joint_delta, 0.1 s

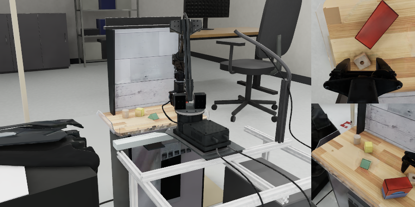R joints -26 22 21 1 46 -19, 291 -143 39, 1 -1 -100, 14 99 -1, 51. Camera -836 561 436, 85 -44 -29, -46 -89 -1

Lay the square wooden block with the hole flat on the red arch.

R504516502501486488501
